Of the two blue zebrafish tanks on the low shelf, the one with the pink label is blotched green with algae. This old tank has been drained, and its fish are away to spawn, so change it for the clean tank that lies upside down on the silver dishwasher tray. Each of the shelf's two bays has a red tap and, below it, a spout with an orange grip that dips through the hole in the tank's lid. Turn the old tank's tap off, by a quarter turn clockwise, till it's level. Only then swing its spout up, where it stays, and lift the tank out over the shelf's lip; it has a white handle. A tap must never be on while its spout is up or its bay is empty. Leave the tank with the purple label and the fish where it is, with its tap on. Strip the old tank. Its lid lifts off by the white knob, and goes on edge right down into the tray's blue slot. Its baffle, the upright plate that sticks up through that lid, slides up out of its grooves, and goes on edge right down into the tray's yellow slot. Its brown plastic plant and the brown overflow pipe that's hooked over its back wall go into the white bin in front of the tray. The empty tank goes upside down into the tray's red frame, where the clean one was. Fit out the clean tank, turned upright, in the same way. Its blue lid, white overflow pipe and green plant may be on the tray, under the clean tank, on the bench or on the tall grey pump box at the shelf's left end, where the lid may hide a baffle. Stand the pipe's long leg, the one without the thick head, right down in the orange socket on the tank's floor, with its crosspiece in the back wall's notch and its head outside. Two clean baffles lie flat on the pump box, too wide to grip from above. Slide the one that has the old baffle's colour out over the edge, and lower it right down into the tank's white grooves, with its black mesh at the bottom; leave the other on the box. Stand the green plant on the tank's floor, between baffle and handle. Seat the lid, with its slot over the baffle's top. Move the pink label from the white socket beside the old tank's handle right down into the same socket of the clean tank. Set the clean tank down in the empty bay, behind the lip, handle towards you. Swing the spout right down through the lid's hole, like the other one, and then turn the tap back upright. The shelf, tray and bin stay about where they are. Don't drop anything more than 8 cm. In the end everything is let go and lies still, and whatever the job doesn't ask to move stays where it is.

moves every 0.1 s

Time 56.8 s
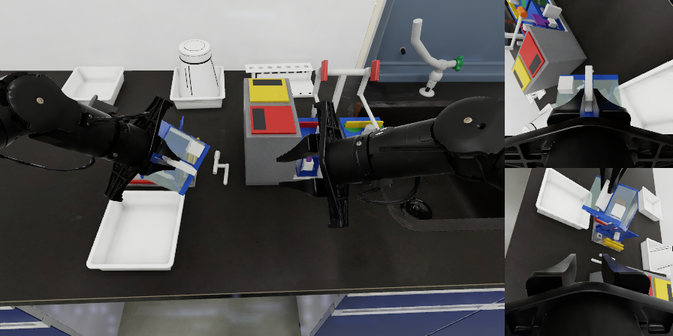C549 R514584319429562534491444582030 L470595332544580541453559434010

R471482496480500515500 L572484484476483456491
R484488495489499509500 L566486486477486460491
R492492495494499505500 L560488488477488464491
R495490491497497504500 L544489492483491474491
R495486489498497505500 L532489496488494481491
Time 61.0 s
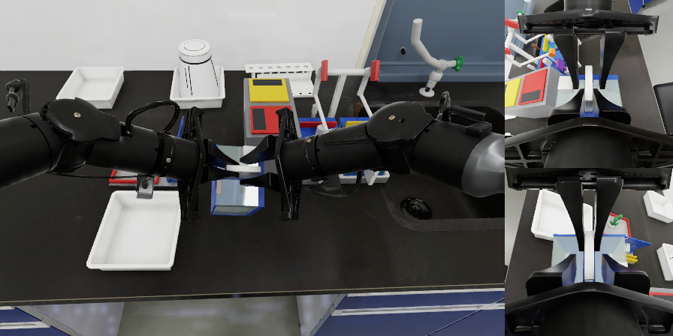C549 R500591325424559527500458591030 L497591324574560529501543410010

R501501500500500499471
R500501500500500499485
R500500500500500500491
R500500500500500500491
R501500500500500500491
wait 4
R500499500 L499502499500500500520
R499499500 L499503499500500501520
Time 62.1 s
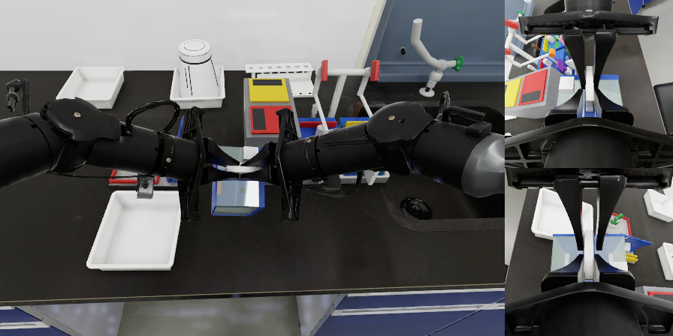C549 R501593325424560527499458591010 L497590324574560529500543410021

R499498500 L499505498499500501515
R498492502501501502491 L498509497
R497488503502501503491 L490506494497500502500
R497487503502501504491 L483502491497499502500
R497486503502502504491 L473495487497499502500
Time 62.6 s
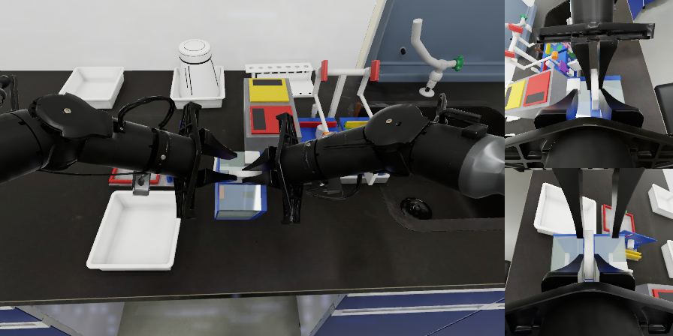C549 R501594325425561526498459591010 L495587324575559530500545411029

R496486503502501504491 L465491484497499503500
R499489502507500501491 L456497484505502511500
R502493501511499499491 L450505484514506519500
R508502500522496492491 L444513489524509528500
R513508498530492486491 L440518494530510535500
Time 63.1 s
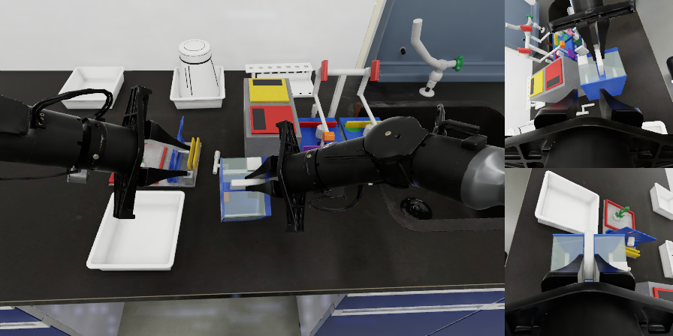C549 R503598323429563530491450586010 L477580319566563540486563424029

R519513498538488480491 L440521497532512539500
R523517498543486475491 L441523499532512541500
R525519498546484470491 L441523501531513543500
R526518500546483467491 L441522502530513544500
R526515501544482466491 L441520503529513546500
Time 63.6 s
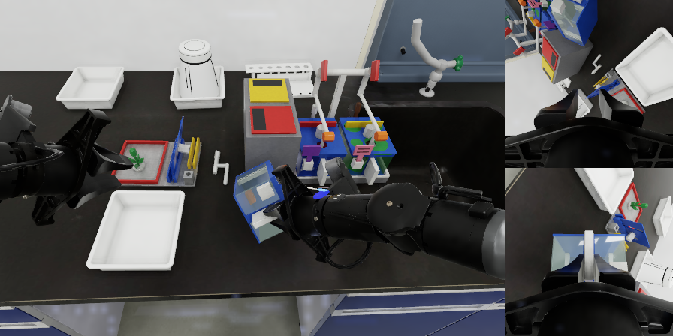C549 R513612317445569546449428547010 L455583316542568560438570465029

R526514502543481463491 L442518503528512547500
R525514503541480461491 L442517503526512549500
R525514504540481458491 L443515503525512550500
R526512505538482457491 L447513502522510548500
R527511505537483456491 L452510502520509545500
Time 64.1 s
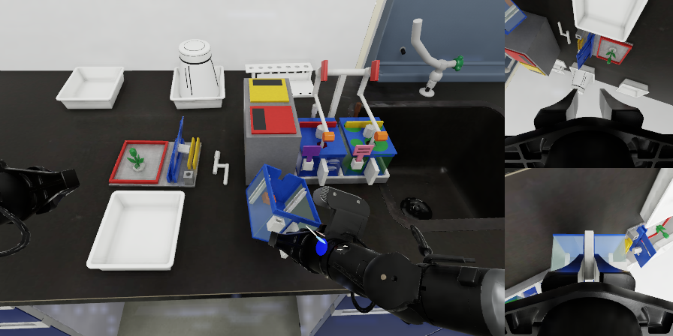C549 R523623311465570563410458496010 L435586314517560578404528499029

R525512505534484458491 L464507502515506535500
R521511505531484460491 L474505503510504526500
R513509508525489472491 L486505504505502515500
R506507511520492483491 L493505504502501508500
R499503512515495494491 L496506505501500505500
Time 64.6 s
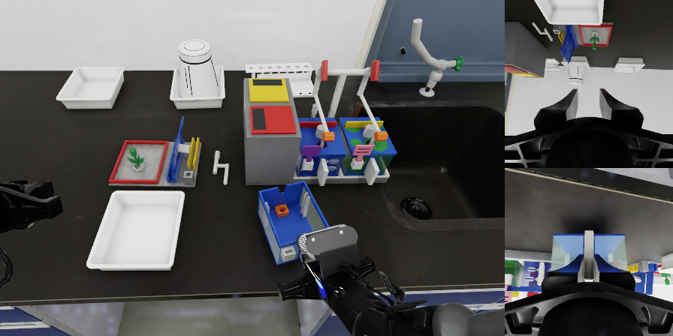C549 R531634308482567572404502473010 L428585312509554584400507506029

R495500513513497500491 L495508506500500505500
R492493513511498503491 L495508508500500505500
R491487514510499504491 L495508508500500505500
R491484514510499503491 L495508509500500504500
R492483514510499502491 L495508509500499504500
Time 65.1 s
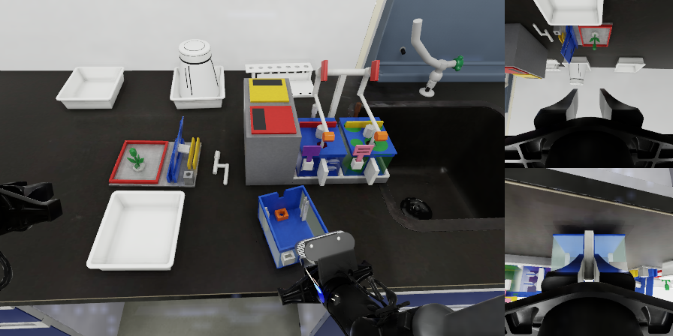C549 R531637308481567572404503473010 L428585311509554584400505507029

R492483514511498502491 L495506508501499503500
R492484514511498502491 L497504506
R493484514510499502491 L498502504
R493483513510499502491 L499501502
R493484513510499502491
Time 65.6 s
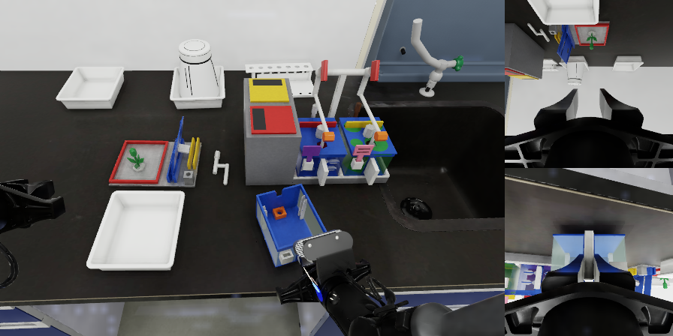C549 R530636309480565573404503472010 L427586313507553584400503506029

R496486511509499502491
R498489509507500502491
R499492506504501501491
R501496503
R501498502
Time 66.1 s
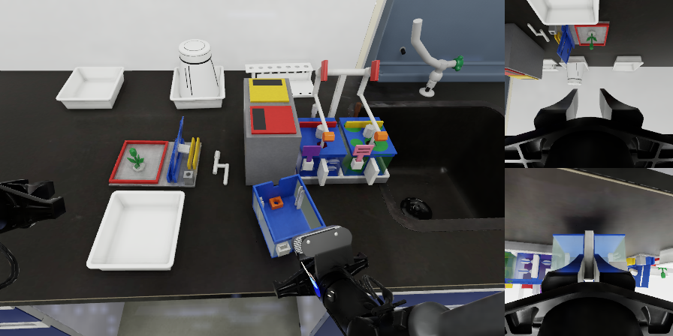C549 R529633311479560577404503471010 L427587313507553584400503506029

R502499501
hold
hold
hold
hold
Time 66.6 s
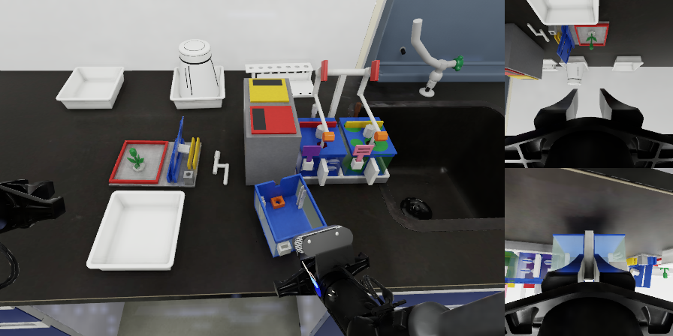C549 R529633311479560577404503472010 L427587313507553584400503506029

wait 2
R499502499498500501491
R499505499495501501491
R500509497492502502491
R502513495489502501491
R505515495491502500491
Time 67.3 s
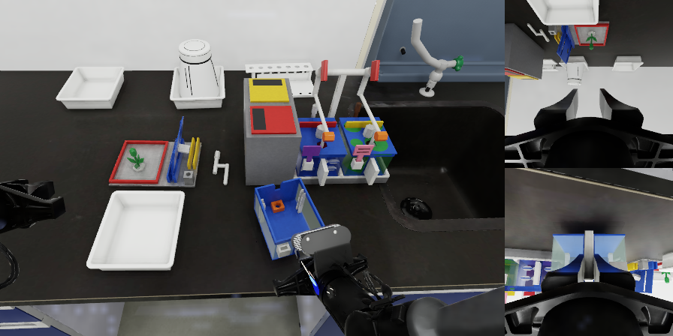C549 R529636311480565574404501473010 L427587313507553584400503506029

R507516496494502499491
R506514498497502499491
R505513498
R504510498
R504507498
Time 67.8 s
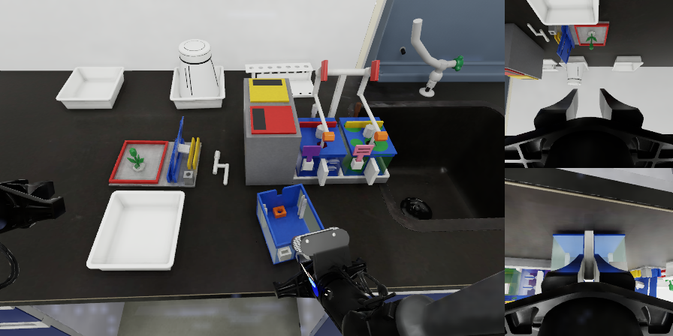C549 R530639311482567572403501475010 L427587313507553584400503506029

R502504498500500500491
R501501498500499501491
R501502497
R502503497
R502503497
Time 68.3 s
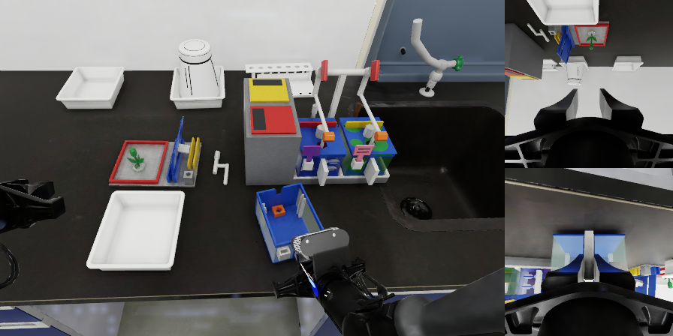C549 R530639311481566573403500474010 L427587313507553584400503506029

R503503497
R503503497
R503503497
R503503498
R501502498
R501501499
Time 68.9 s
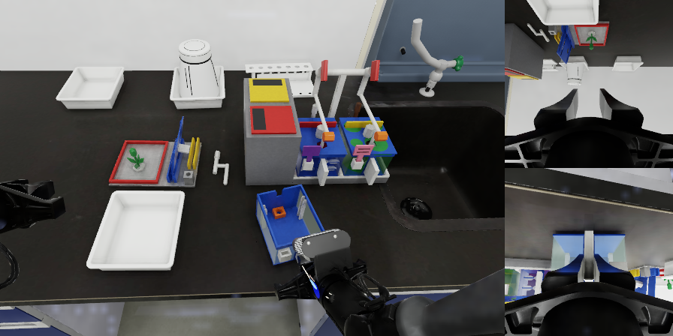C549 R530639310480566572403500474010 L427587313507553584400503506029

hold
hold
R501503498498500499517
R502505497497500499517
R502506496497500499512
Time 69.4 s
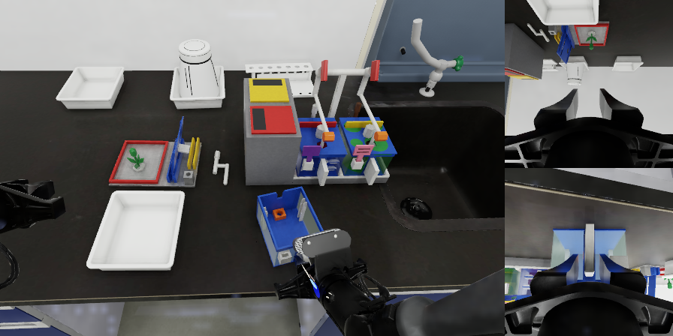C549 R530639311480566573403500474025 L427587313507553584400503506029

R503509493495500498500
R503505489495499498500
R503502485495498498500
R505496477495498498500
R507493471494498497500
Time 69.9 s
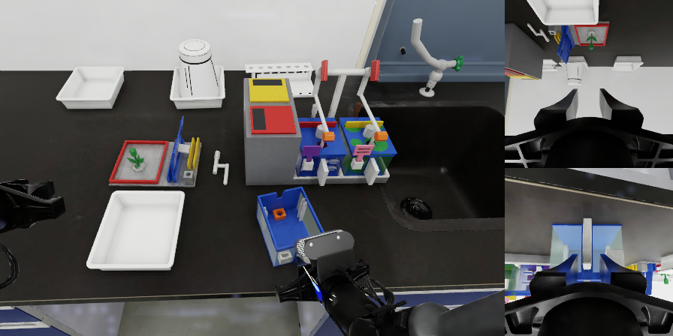C549 R530636308479565573404500473025 L427587313507553584400503506029

R504490473496493494500
R501490478497488491500
R488485492502475485500
R477481504506466480500
R468484514509459475500
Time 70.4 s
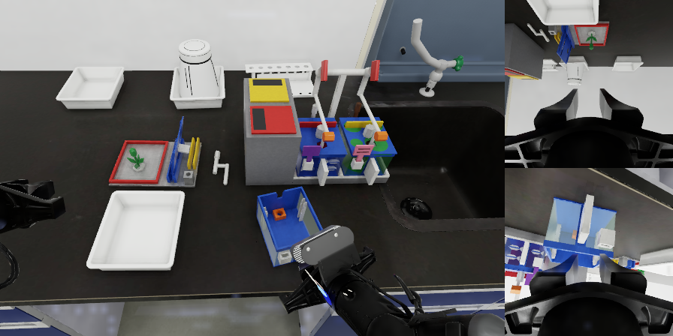C549 R527626307472563572413516452025 L427587313507553584400503506029

R463488519510456472500
R463493522510455470500
R463497524510455469500
R465502525509456469500
R467505526509457468500
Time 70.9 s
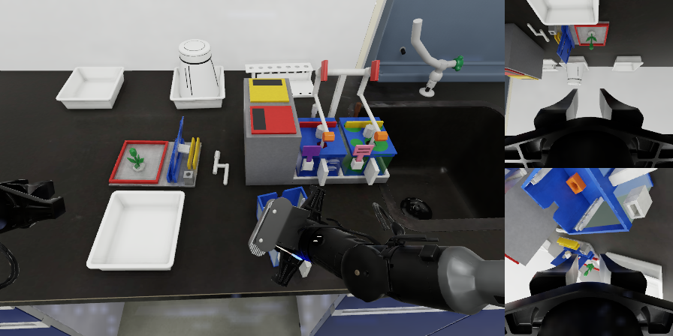C549 R513620321456564563465553423025 L427587313507553584400503506029

R470507527509459467500
R472508528509460466500
R475509530510462465500
R477509530510463464500
R479510529511465462500
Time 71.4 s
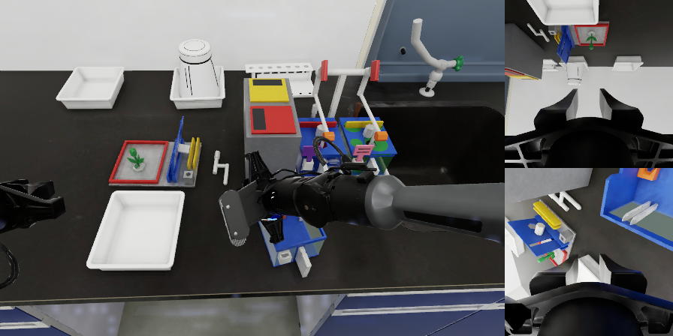C549 R499622336455574551535567434025 L427587313507553584400503506029

R481510529512467460500
R487511531513469458500
R491510532514471456500
R494511534516474453500
R497511537517478452500
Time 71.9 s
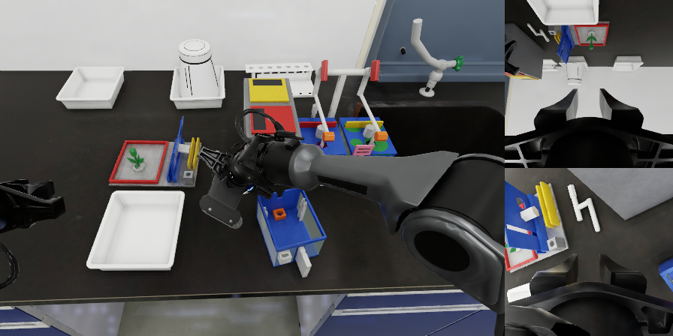C549 R490629353476581553587542475025 L427587313507553584400503506029

R499514537518484454500
R502515537519490458500
R506511528516495468500
R510504520512500476500
R515494511507503485500
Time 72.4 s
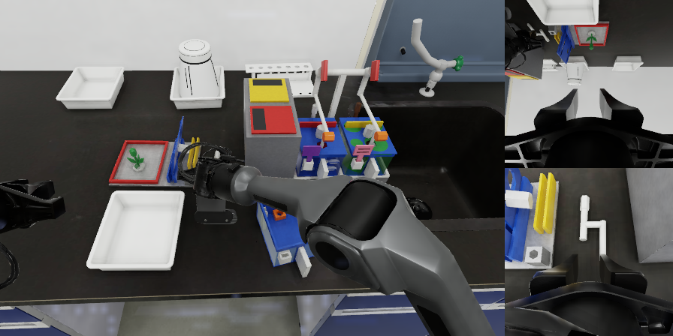C549 R484642364494576565600508500025 L427587313507553584400503506029

R519487505504505490500
R521481503503506493500
R521479503503507493500
R521479503503507493500
R521479502503507493500
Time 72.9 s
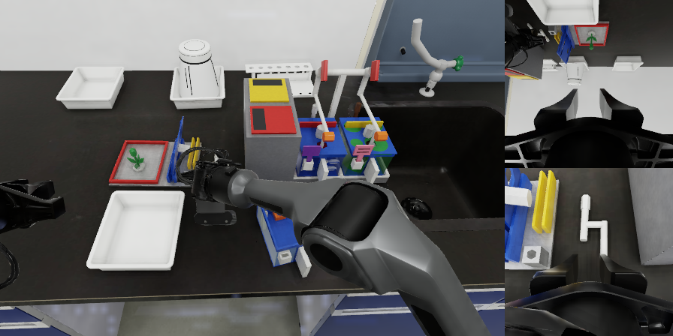C549 R484643365495575566600506501025 L427587313507553584400503506029

R521479502503506493500
R521479502502506493500
R519481501502506493500
R517484501501506495500
R514491500501504495500
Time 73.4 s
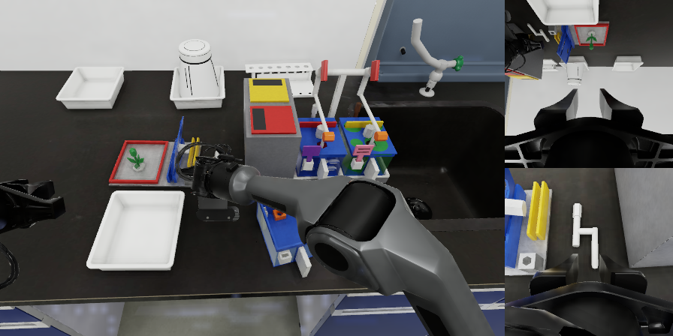C549 R487639365500574567600503497025 L427587313507553584400503506029

R509496500500503496500
R506499500500502497500
R503501500
hold
hold
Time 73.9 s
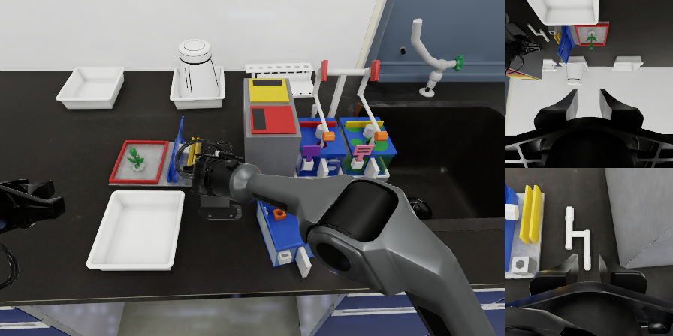C549 R489638366503574567600500495025 L427587313507553584400503506029

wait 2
R500502500
R500502499
R500502499
R501502499
R501502500
hold
R499510501499499501505
R498519503498498501505
R496527504497497502500
R495531506497497503500
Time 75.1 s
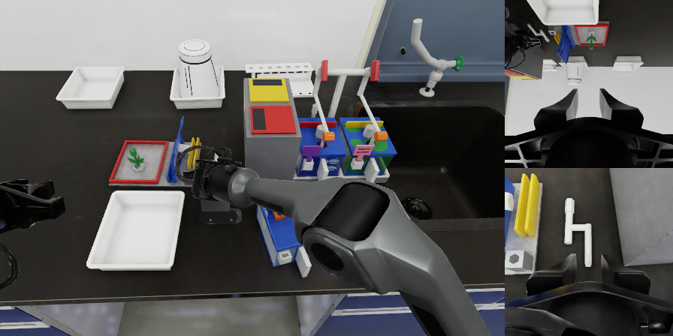C549 R488644365503575566600499497030 L427587313507553584400503506029

R496526510498498503500
R497521514499499503500
R498514515
R499510514
R500503510
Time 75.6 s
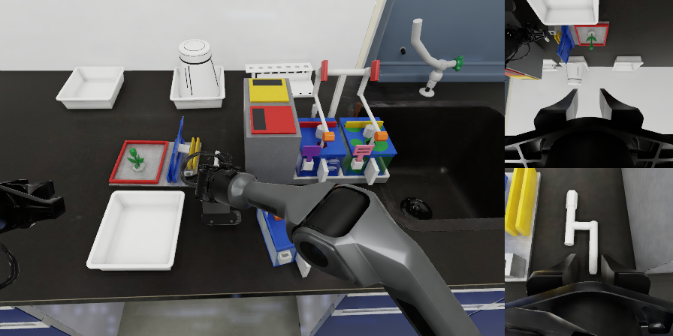C549 R487651369501575566600500499030 L427587313507553584400503506029

R502499505500501501500
R503500502
R502500502
R501500502
R501500502
R502500502
R501500502
R501500502
R501500502
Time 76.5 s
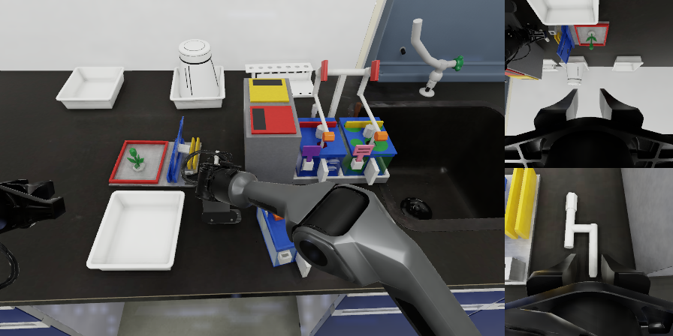C549 R487651370501576566600501498030 L427587313507553584400503506029

hold
hold
hold
R500500500500500500471
R500500500500500500471
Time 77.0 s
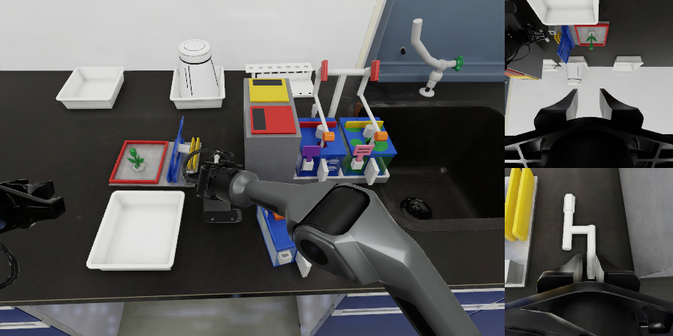C549 R488651370501576565600501497012 L427587313507553584400503506029

R500500499500500500485
R499500499500500500492
R499500499500500500492
R499500499500500500492
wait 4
R499492500
R499483500
R498470498500502504492 L504499501498500496500
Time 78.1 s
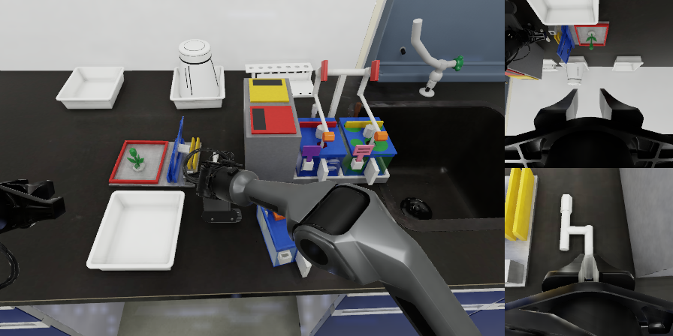C549 R488650370501576565600502497009 L427587313507554584400503506029

R498458497499505507492 L509497501497500492500
R496448494495513519492 L518496504494497482500
R496445491491520529492 L525492506492495473500
R496451488486525536492 L534491509489492462500
R498458488483528539492 L540490510486491456500
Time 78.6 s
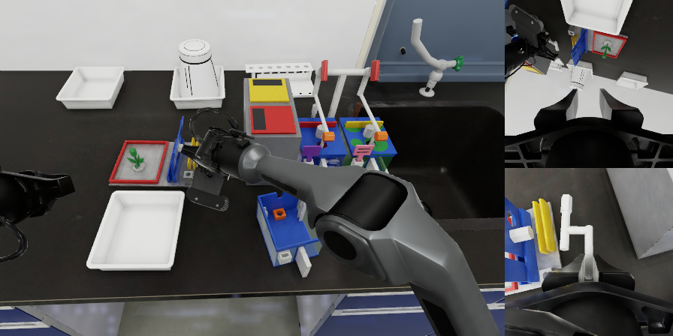C549 R486635367493581558594525477009 L433586315516559579404526500029

R496463489482529540492 L545490510483489453500
R493465490481529542492 L547489509481489453500
R491465490480530542492 L547489507479489453500
R491465491479530543492 L548487506478490453500
R491465492478530542492 L549485505476491454500
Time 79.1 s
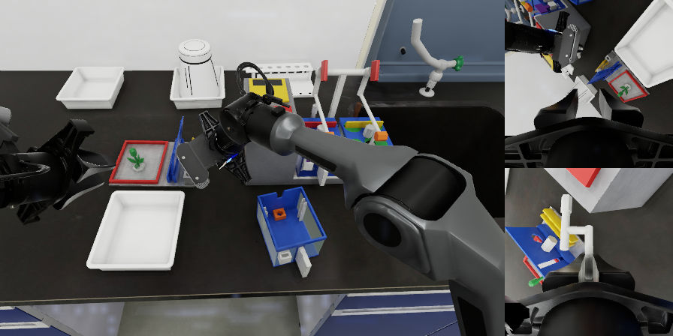C549 R485622361471586542550551430009 L451585320542562567442575467029

R492465494477531542492 L550484504475492454500
R493464495476532541492 L551482502473493454500
R494464495475533540492 L551480500471493454500
R496465496474533539492 L552478499470495455500
R497465496473534538492 L552476499469496455500
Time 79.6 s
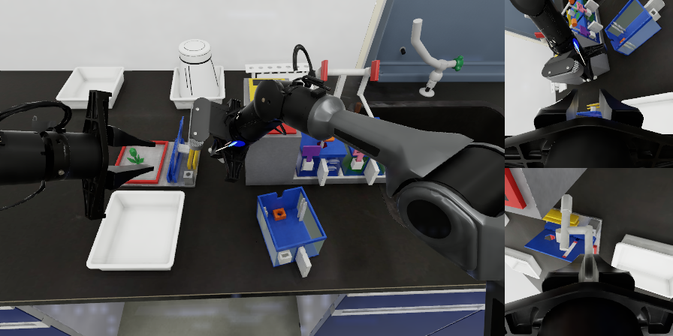C549 R485613356449580531493532405009 L467582325564555554494574432029

R500466497472535537492 L548476498470497458500
R502466498471535536492 L543476497472498461500
R504467498470535535492 L534479496479500470500
R506467498469536534492 L527481495485501478500
R507468498468536533492 L516488496491501487500
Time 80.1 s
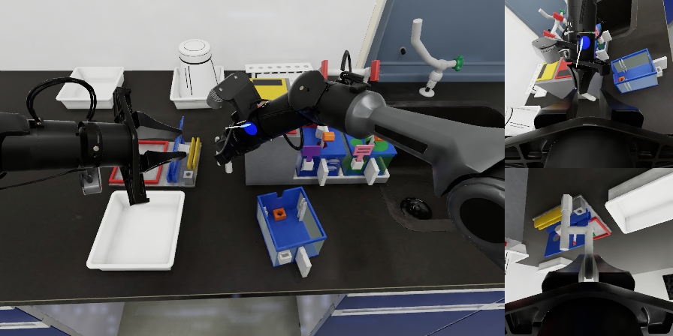C549 R488604352434569529448485416009 L476582330574547548523549416029

R508469498467535533492 L508494498495500492500
R509470498466535533492 L507491495498501493500
R510471498466534533492 L509487491499503493500
R510471498465534533492 L511485487498504492500
R511472498465533533492 L513484485498505492500
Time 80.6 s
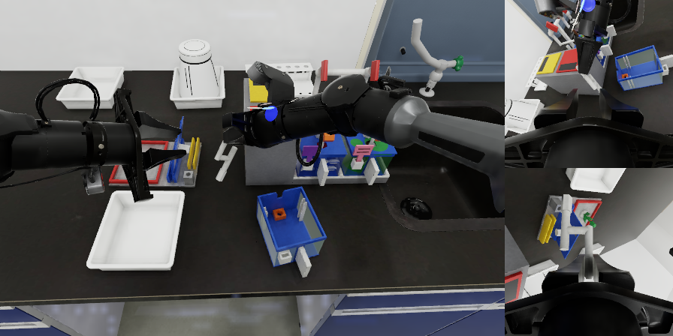C549 R493595348425557533434436462009 L475584333571549550527548416029

R511473498464532533492 L513484485498506492500
R512473497464531533492 L513484485498506492500
R512474497464530533492 L512485485499506492500
R513474496464530534492 L510487488499505494500
R512476497467527532492 L507492491500504496500
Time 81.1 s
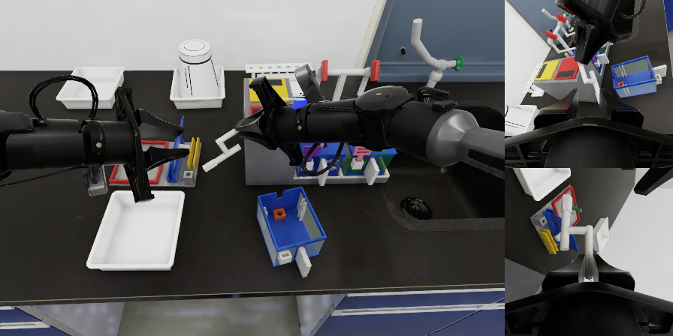C549 R499586345422545543459411520009 L477581330576545547527545415029

R512477497470524530492 L504497495
R509481498478517523492 L502499498
R507484499484512518492
R501485499492506511492
R497485498497502508492
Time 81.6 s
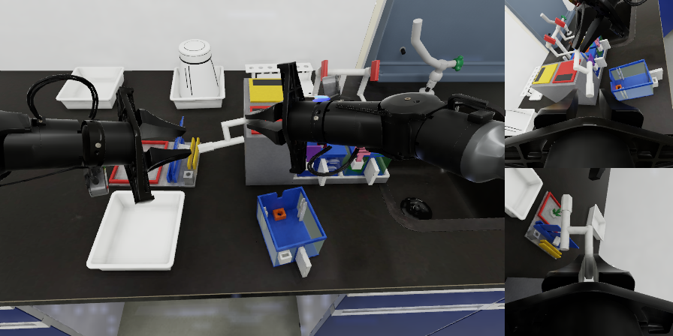C549 R503578343422539550483411543009 L478580329577544546526544414029

R496490499498500506492
R495494500498500505492
R495497501497500505492
R495498501497500505492
R495498501497500505492
R495498501497500505492
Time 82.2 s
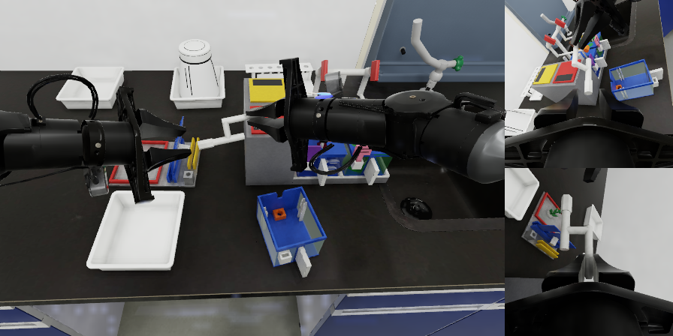C549 R503577342422537551484411542009 L478580329577544546526544414029

R495498501497500505492
R496499501498499503492
R496501500
R497502500
R499501501
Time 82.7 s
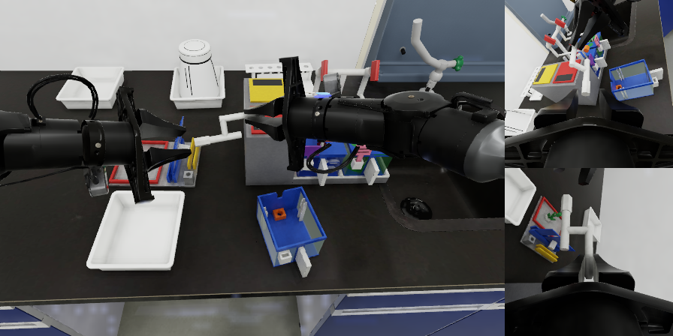C549 R502576343421536550487411544009 L478580329577544546526544414029

hold
hold
hold
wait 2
L501503503500501499500
L502506506500503498500
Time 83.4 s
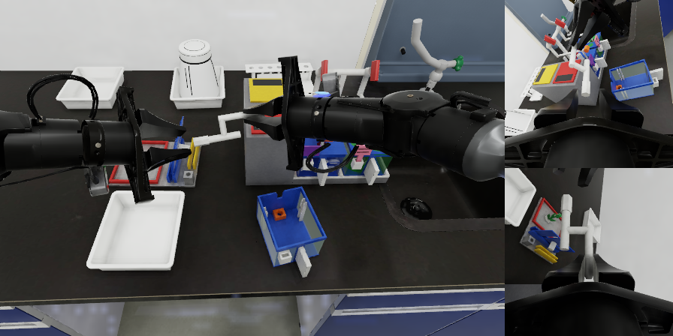C549 R501576343421536549487411544009 L478580329578543546526544414029

L504507511502506495500
L507505514505509493500
L513503514506508494500
L518502513506505496500
L520500511504503498500
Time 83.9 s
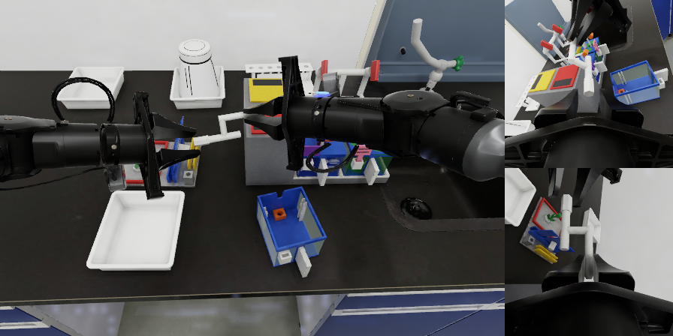C549 R502576343421536549487411544009 L481585334583538541522545414029

L520500509503502499500
L513497505
L507494500
L504491498
L504491497502502499500
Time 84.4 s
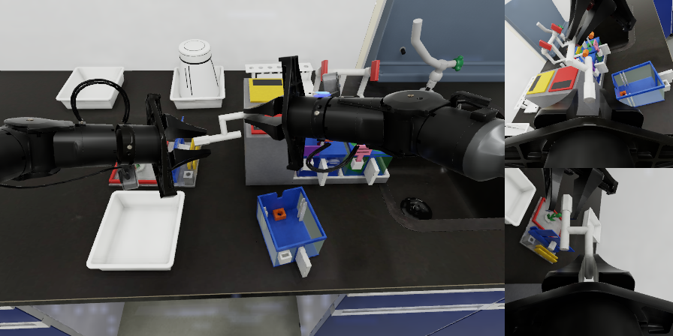C549 R502576343421536549487411544009 L484588337583538541522545414029

L504491497502502499500
L504491497502502499500
L504491497502502499500
L504491497502502499500
L504492497
L503493498
L502495497
L501496498
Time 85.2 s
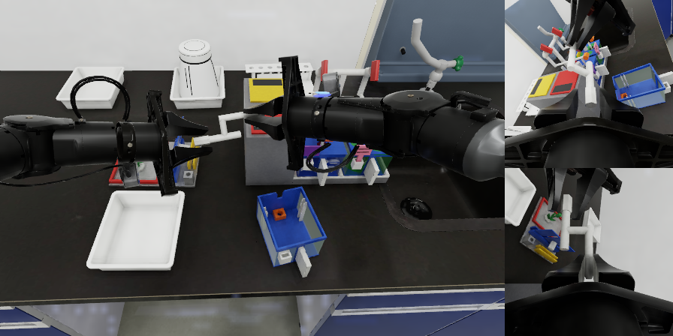C549 R502576343421536549487411544009 L485586336583537541521547414029

L501498498
hold
hold
L500501500500500500471
L500501500500500500471
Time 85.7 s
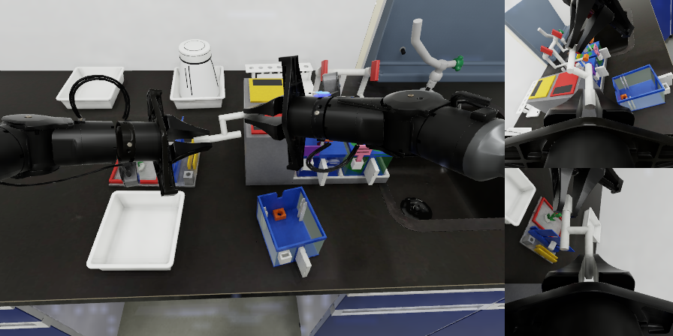C549 R502576343421536550487411544009 L486585336584536541521547414014

L500501500500500500485
L499501501500500500488
L499501501499500500488
L499501500499500500488
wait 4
R499501499500500500522
R499501499500500500522
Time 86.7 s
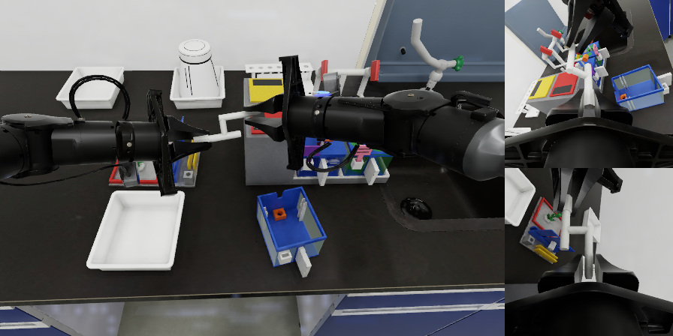C549 R502576343421536549487411544021 L486585336584537540521547414013

R500501499500500500516
hold
R506498494
R513495489
R524490484 L500500501
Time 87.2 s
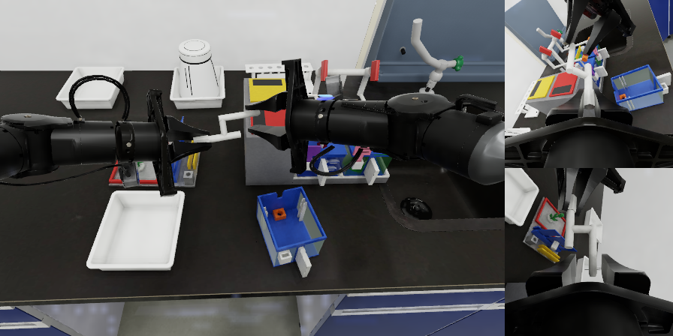C549 R504576341421536549487411544030 L485585336584537540520547414013

R533486481499500501500
R543492481505502491500 L502500503504501503490
R550501482511503482500 L505500505507503506490
R560510485519505469500 L510502509514509514490
R568515489524506461500 L514504512521514521490
